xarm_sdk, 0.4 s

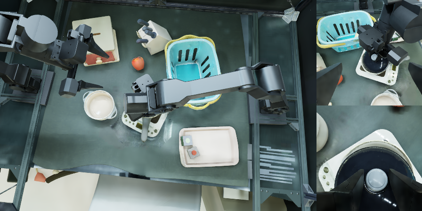R -35 -3 99, 28 29 -92, 61 -79 -6, 32. L -19 117 294, -3 -77 -64, -100 5 -2, 86. Camera -237 -57 859, 23 2 -97, 9 -100 0
right.set_servo_cartesian([-34.7, -3.3, 98.9, -176.2, -23.5, 35.9])
right.set_gripper_position(314)
left.set_servo_cartesian([-18.9, 116.9, 294.1, -178.6, -50.5, -94.3])
left.set_gripper_position(850)

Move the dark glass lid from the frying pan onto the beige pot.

right.set_servo_cartesian([-39.0, -0.9, 107.9, -177.6, -22.7, 38.8])
right.set_gripper_position(128)
left.set_servo_cartesian([-18.9, 117.0, 294.3, -178.6, -50.5, -94.3])
